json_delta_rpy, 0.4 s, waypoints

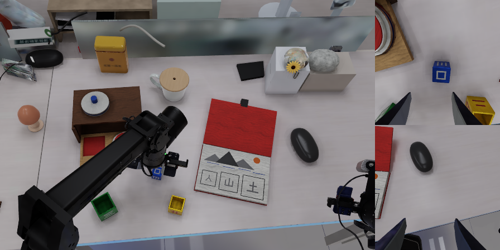R 233 -430 169, 63 -14 -77, -21 -98 0, 59. L 354 32 73, 10 3 -99, -24 -97 -6, 52. Camera 30 15 865, 49 -9 -86, -7 -100 7

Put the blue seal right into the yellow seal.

{"right": {"position": {"x": 0.0, "y": 0.1, "z": 0.2}, "grip": 0.68}, "left": {"position": {"x": 10.3, "y": -12.8, "z": -1.9}, "rotation": {"roll": -1.9, "pitch": 6.0, "yaw": -3.3}, "grip": 0.58}}
